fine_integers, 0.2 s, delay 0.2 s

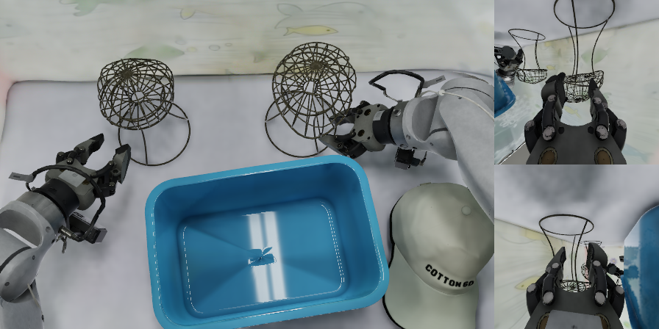R 569 -127 67, 23 62 -75, -94 35 0, 40. L 516 238 152, 76 -47 -45, 51 86 -4, 40. Camera 239 29 919, 30 -1 -95, -2 -100 0
56863,-12692,6661,-14224,20414,5386,4017,51588,23802,15162,5251,19895,-3726,3958

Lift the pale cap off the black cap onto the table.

56179,-14074,6623,-17936,18924,3768,4020,51322,23836,14869,5379,19963,-3673,3984
